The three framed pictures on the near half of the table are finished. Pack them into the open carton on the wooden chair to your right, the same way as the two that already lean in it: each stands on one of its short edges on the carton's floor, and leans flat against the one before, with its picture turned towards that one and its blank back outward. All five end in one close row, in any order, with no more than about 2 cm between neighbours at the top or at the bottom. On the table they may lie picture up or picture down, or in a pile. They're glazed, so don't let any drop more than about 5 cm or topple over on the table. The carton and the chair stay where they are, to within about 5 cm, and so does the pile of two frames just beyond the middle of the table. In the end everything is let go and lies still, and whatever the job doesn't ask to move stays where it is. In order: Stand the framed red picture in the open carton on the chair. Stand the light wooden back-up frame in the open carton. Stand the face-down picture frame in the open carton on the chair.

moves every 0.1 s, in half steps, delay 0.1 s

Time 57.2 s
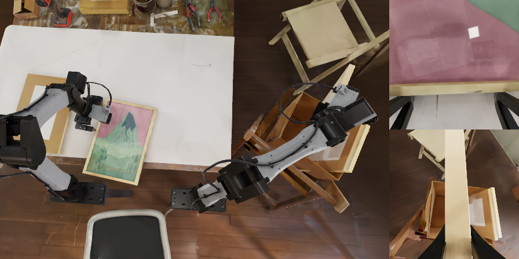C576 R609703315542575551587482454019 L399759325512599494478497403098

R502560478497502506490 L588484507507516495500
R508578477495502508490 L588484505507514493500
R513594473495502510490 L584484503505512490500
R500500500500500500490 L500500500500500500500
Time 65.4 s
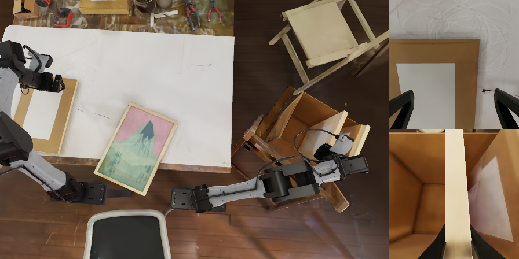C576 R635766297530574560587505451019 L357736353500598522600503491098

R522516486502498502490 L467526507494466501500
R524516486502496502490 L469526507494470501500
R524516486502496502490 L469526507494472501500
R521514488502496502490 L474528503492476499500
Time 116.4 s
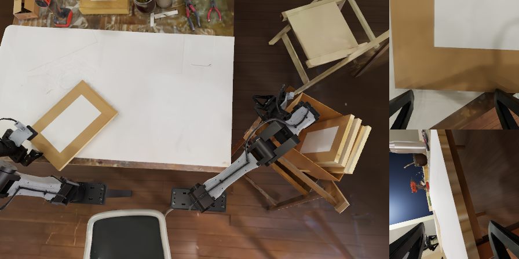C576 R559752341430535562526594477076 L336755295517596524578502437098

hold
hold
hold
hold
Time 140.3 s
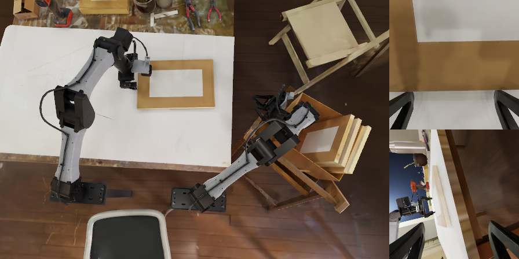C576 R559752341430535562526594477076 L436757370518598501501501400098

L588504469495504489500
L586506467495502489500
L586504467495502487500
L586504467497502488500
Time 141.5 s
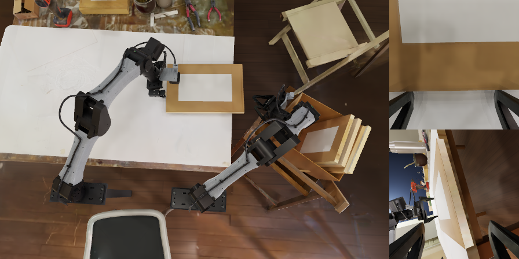C576 R559752341430535562526594477076 L467757362531595501499501400098

L533494489497502488500
L509488489497502490500
L495468489497502492500
L489442491499502494500
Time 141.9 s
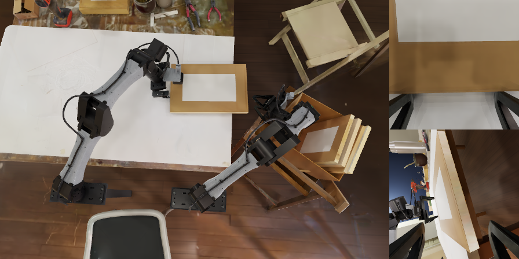C576 R559752341430535562526594477076 L470759361534594499499499400098

L485410494501502494500
L483384504505502492500
L492394517513502489500
L498422522515502490500
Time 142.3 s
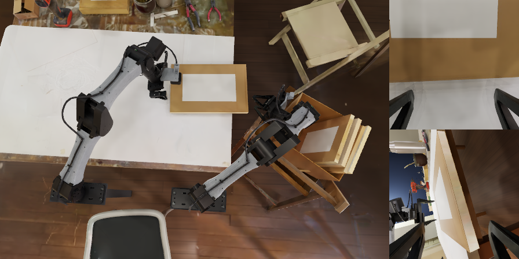C576 R559752341430535562526594477076 L468752358533594494499494400098

L495452512509502493500
L497458508509502495500
L497462508509502495500
L497462508509502495500
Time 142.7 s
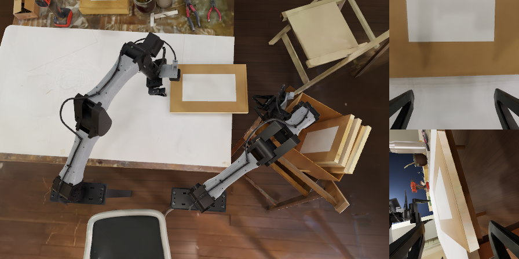C576 R559752341430535562526594477076 L468749359534594496499496400098

L495464506506502497500
L496472504
L498486504
L500494502
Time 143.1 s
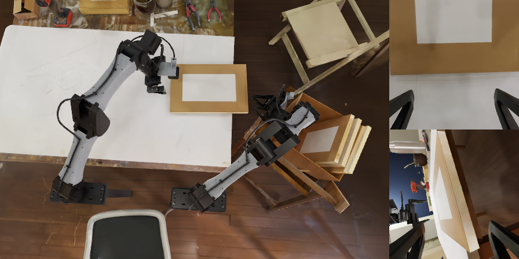C576 R559752341430535562526594477076 L468745360536593499498499400098

hold
hold
hold
hold
hold
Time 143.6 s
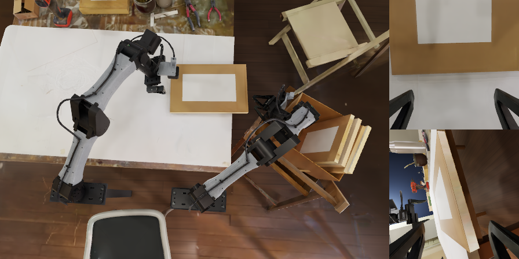C576 R559752341430535562526594477076 L468744360536593499498499400098

hold
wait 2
R485502510500498496500 L478490498502498502500
R470506519503498494500 L454480497503496506500
R458506520 L430470495505494511500
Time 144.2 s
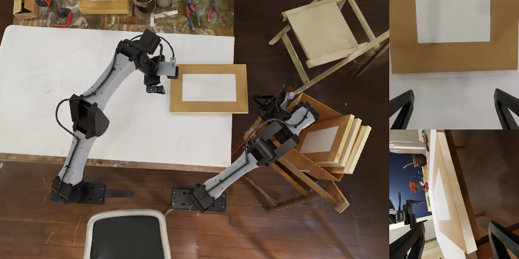C576 R559753341431535563528594479076 L466743360536593498499499400098

R450500521 L418468497509492513500
R458494518497500506500 L424482496508494515500
R464494514497500508500 L422490492508494517500
R466496513497500506500 L419494487508494519500
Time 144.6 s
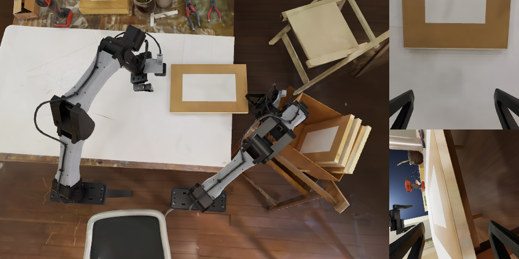C576 R553756344430536562530593479076 L455734359534594504503503400098

R466496515 L411492485508492519500
R473490511 L432496493508494517500
R475488511 L431496491508494517500
R475492511 L425502486508494517500
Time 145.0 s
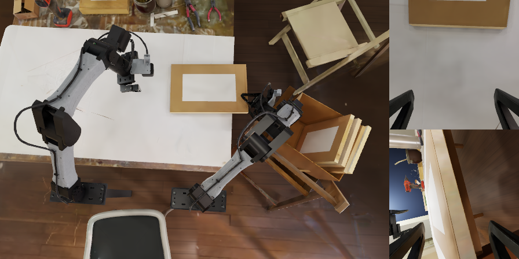C576 R549758346430537561530593479076 L444729357529595510507508401098

R470494513 L412498479508492519500
R473492509497500506500 L431500489506494517500
R481488506497500508490 L431498487508494517500
R489486505497500506490 L426504480508494517500
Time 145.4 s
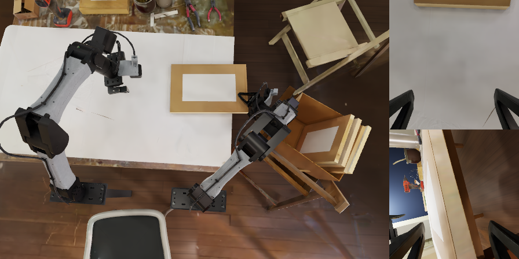C576 R546759347430537561529593478074 L433725355524596516510514401098

R492488503497500506495 L412502475508492519500
R492488503 L431502485506494515500
R493490505500500504483 L431502483506494515500
R493492505502500502483 L426508478506494517500
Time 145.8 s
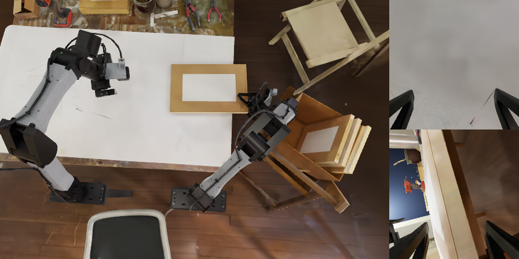C576 R546759347430536561528593476062 L423721351519596522513520403098

R496494504502500502492 L412506473508492519500
R496494502 L434506481506494517500
R496496502502500500460 L434506479506494517500
R496498502502500500460 L426510474506492517500
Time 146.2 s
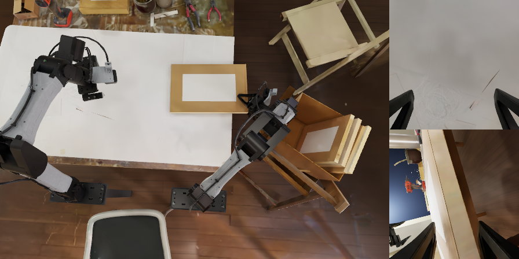C576 R545758347429535562526594477042 L412718348514595528516526405098

R494504497498498500467 L419508471506490517500
R494526483481496490478 L417502471508490517500
R496510483481496488478 L419504471508492519500
R496482485483494486478 L442514478502494516500
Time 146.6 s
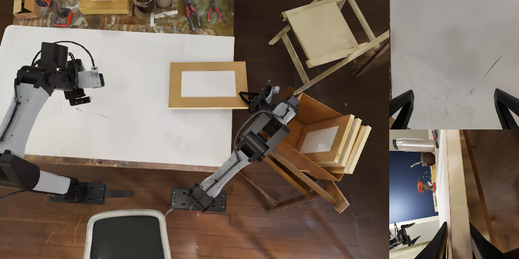C576 R545752349429526565520597483022 L400714344509593536520533408098

R497458488486494484490 L467522488499498512500
R503444492490494479480 L484530496495498510500
R507440495493494475482 L488532497493498509500
R513458495493494475483 L488530497493498507500
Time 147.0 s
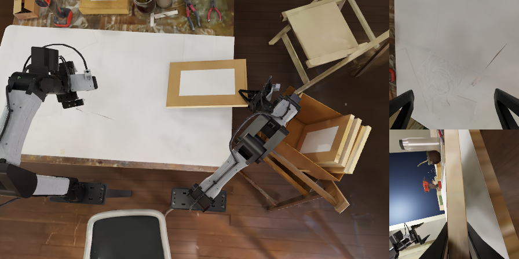C576 R543742348427526564517596480017 L396713342506592539519537409098

R517450496496498479484 L488530497493498507500
R519438496500500482483 L492526497495498506500
R518426498504500484490 L494520499496498504500
R526412499510504485490 L496514500
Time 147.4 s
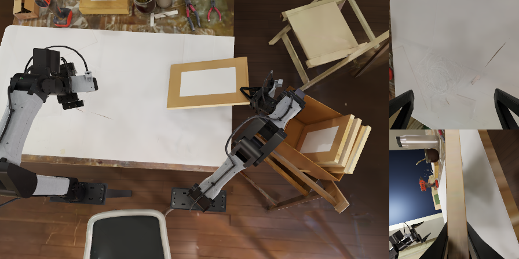C576 R544734347428532561522595476017 L395715342503593538519536409098

R532404499516508486490 L498510502
R536392498519510488490 L500510502
R534406500517510492490 L500508500
R540398498521514492490
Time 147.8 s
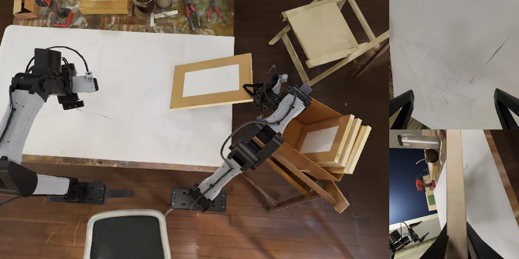C576 R546726346431539562531592477017 L395716342502593536519535408098

R540386498523514492490
R545368497527516493490
R536382500526512497490
R535380496525514493490
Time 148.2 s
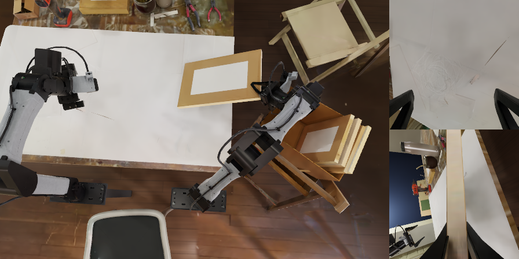C576 R552717345439544566540589478017 L395716341502593536519535408098

R539382492524514486490
R541382490524514484490
R552374487525516474490
R552374483523516468490
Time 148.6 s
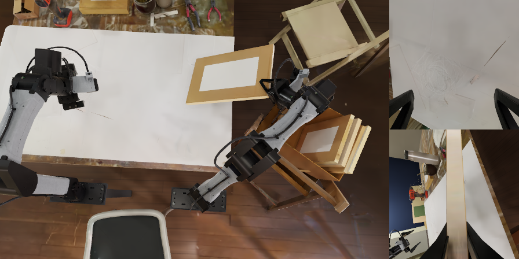C576 R558708343448548570548585478017 L395717341502593536519535408098

R554380482520516464490
R556384480520516460490
R557394478517516458490
R557400478515516455490
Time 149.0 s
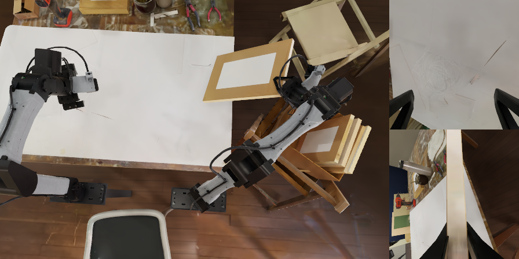C576 R567697340465556575563573475017 L395717341502593536519535408098

R555404478513516453490
R557406476513514451490
R555410474509512449490
R557410472508512447490
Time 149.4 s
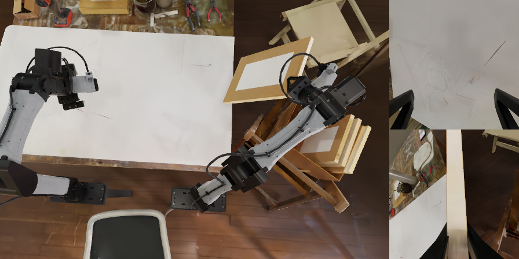C576 R575691337484563576575557468017 L395717341502593536519535408098

R559416470504510444490
R560418466502510442490
R561426458498508441490
R561432452492508441490
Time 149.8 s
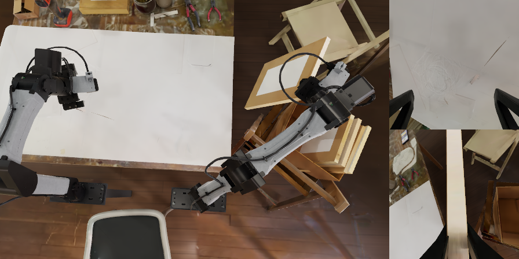C576 R584687333503569572584538461017 L395717341502593536519535408098

R562442446488508440490
R563448440484506440490
R563460440482506446490
R556476442479504454490
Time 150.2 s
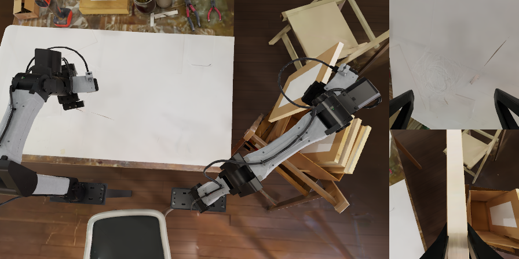C576 R592685326522573565588513455017 L395717341502593536519535408098

R552490449480504462490
R538484464487502470490
R531480469491502475490
R529474475495502475490
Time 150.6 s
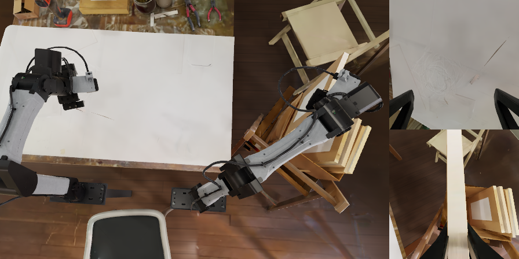C576 R598689321531577555589497454017 L395717341502593536519535408098

R529478475496502477490
R527476475496502479490
R525470474496502479490
R527468477498502480490
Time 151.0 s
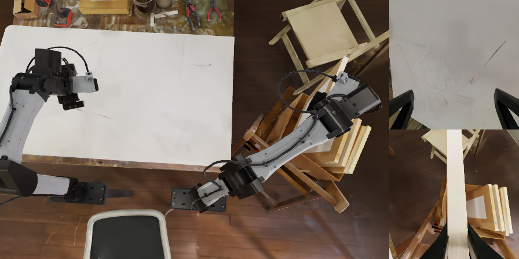C576 R600692319534579552589492454017 L395717341502593536519535408098

R527470477498502480490
R529474477498502480490
R524470478498504482490
R520466480500504482490
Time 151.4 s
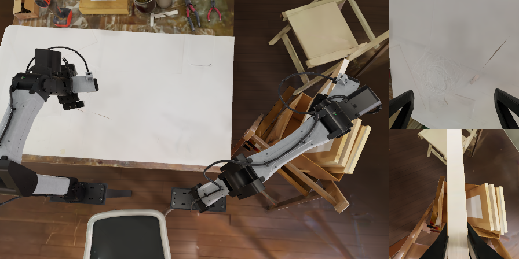C576 R602693318536579550589489455017 L395717341502593536519535408098

R518462484502502484490
R516462484504502484490
R516460486504502484490
R516460486504502484490
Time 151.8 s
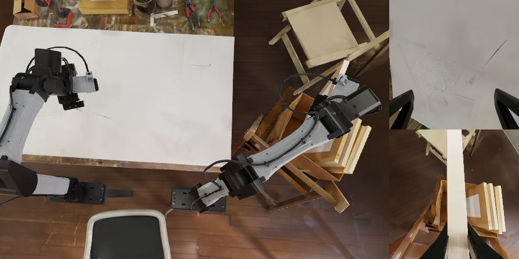C576 R602694318536579549588487455017 L395717341502593536519535408098

R511460487503502486490
R507468491503502490490
R504478496503500494490
R504488502
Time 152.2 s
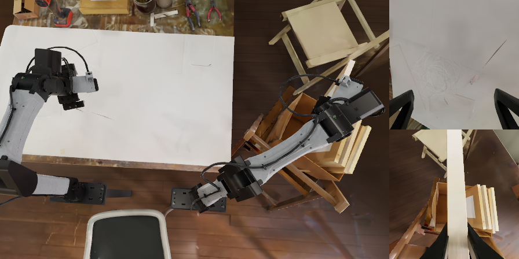C576 R603690315541577549587483454017 L395717341502593536519535408098

R504492502
R504492502
R504492502
R504494502
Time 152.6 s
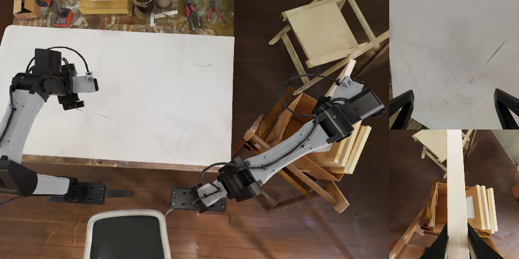C576 R604689315541576550587483454017 L395717341502593536519535408098

hold
R502504502
R500506502
R500506502
R500506502
R500506502
R500506502
R500506502
R500506502
R500516500
R498528498
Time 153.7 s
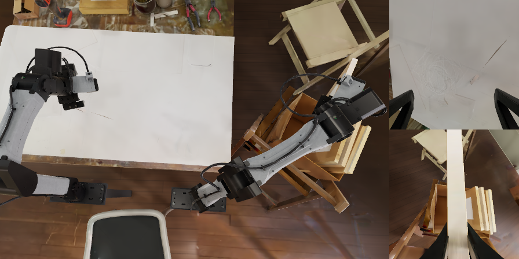C576 R604688316542575550587482454017 L395717341502593536519535408098

R497540494
R487548487497500506490
R484538484
R485526486
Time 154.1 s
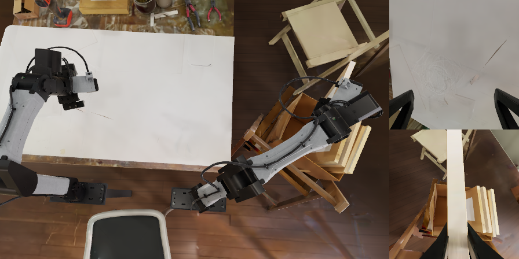C576 R606695316542576550587483454017 L395717341502593536519535408098

R483520488
R485522490
R483528490
R485532490
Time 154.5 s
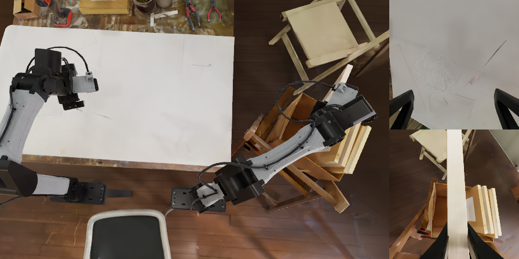C576 R606699315543575551587482454017 L395717341502593536519535408098

R487532489
R489530489
R491534489
R493538489
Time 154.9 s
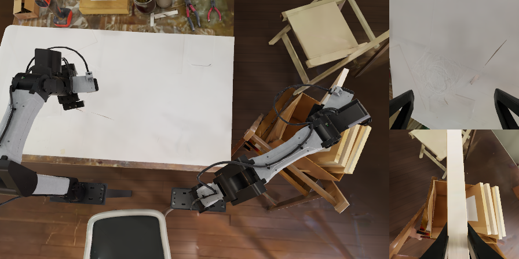C576 R606705315542575551587482454017 L395717341502593536519535408098

R495548487500500504490
R497556486
R502568484501500508490
R504580482499498510490
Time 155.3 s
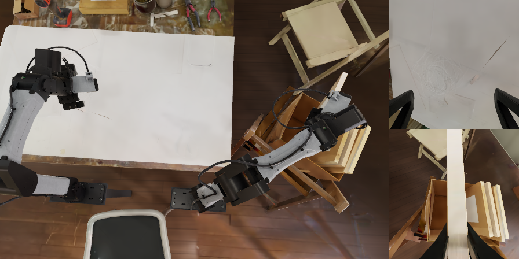C576 R608711314544574552586482453017 L395717341502593536519535408098

R508592481499498512490
R510606483499498514490
R512616485498496516490
R508620485498496518490
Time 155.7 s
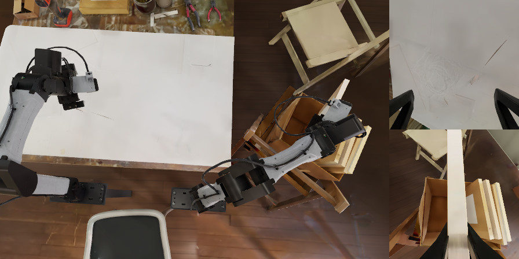C576 R612719311545572553586483451017 L395717341502593536519535408098

R505618486498494518490
R504612484498496518490
R506610485500496518490
R504608482500496518490
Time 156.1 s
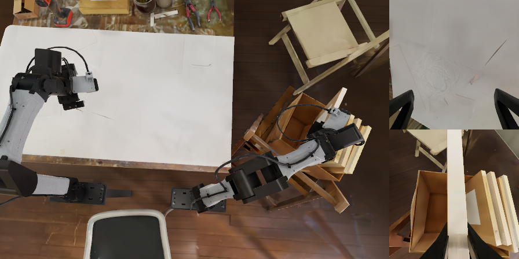C576 R617731309542573553586486452017 L395717341502593536519535408098

R502608484500496518490
R501606486500496518490
R501602488502494518490
R507598487502496516490
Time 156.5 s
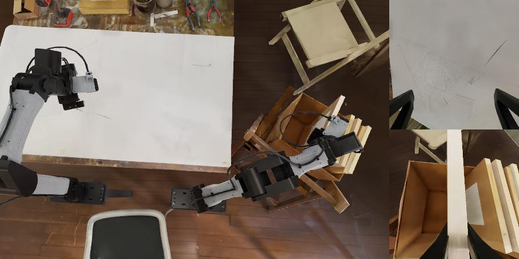C576 R621744306539575554587490451017 L395717341502593536519535408098

R513584487504496515490
R517574488503498514490
R519564488503498512490
R519560488501498510490
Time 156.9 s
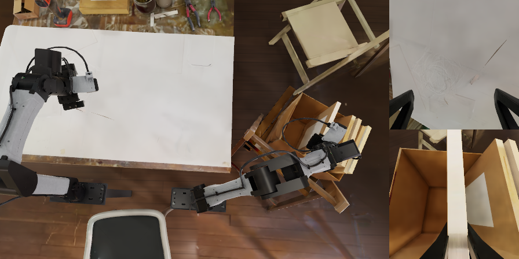C576 R624755305533575557588497452017 L395717341502593536519535408098

R516556484501498510490
R516554482499500508490
R516552478499500510490
R516550478497502510490
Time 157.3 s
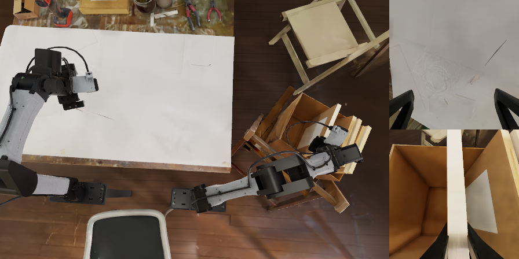C576 R628760304530575559589501454017 L395717341502593536519535408098

R512542479497502508490
R512534477497502508490
R517528476497502508490
R517526474497502510490
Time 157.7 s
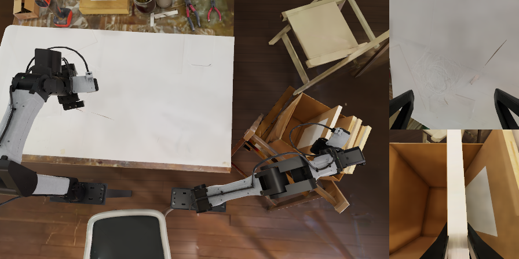C576 R630763303527574561588505454017 L395717341502593536519535408098

R513526475495502508490
R512526477495502506490
R513524475497502508490
R515524473497502508490
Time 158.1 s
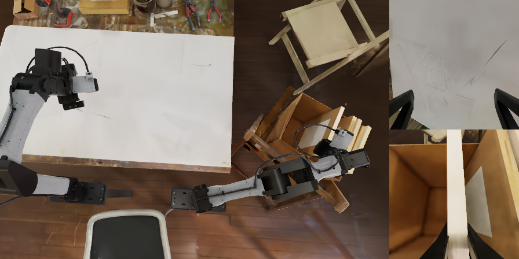C576 R632763302525574562588508454017 L395717341502593536519535408098

R513524473497502508490
R508524477495502506490
R504524480496502504490
R502524482496502504490
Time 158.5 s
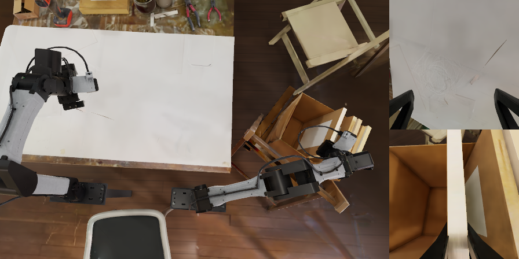C576 R634763301523574563588511454017 L395717341502593536519535408098

R502524482496502504490
R502524482496502504490
R502524482494502501490
R499522486494502501490
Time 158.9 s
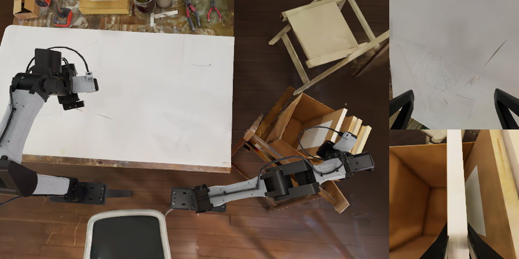C576 R634763301523574563588512454017 L395717341502593536519535408098

R499518488494502501490
R499514490
R501510492
R501508492
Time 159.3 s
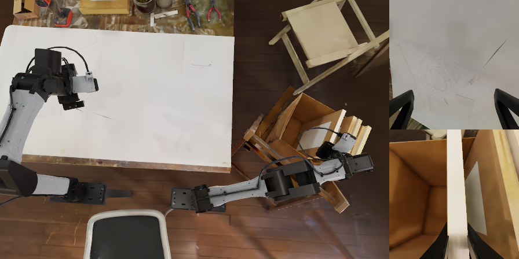C576 R634765300522574563588512454017 L395717341502593536519535408098

R501506494
R501504494
R501504494
R501504494
R501504494
R501504494
R501504494
R501504494
R501504494
R501504494
R501504494496502500540
R501504494496502500540
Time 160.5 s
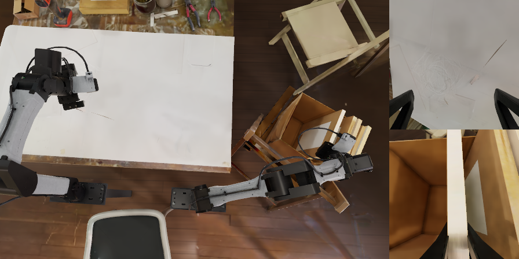C576 R635765299523575561588511453022 L395717342502593536519535408098

R492500503502498504535
R500500500500500500510
R500500500500500500506
R504500498
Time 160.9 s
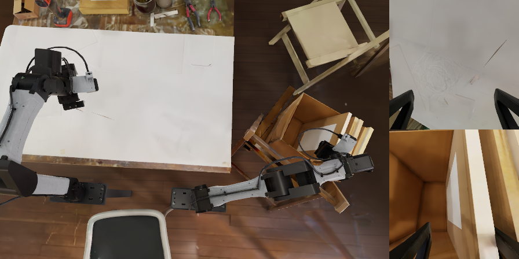C576 R635766297525578558587508451061 L395717342502593536519535408098

hold
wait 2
R501490494
R497482490
R494468481
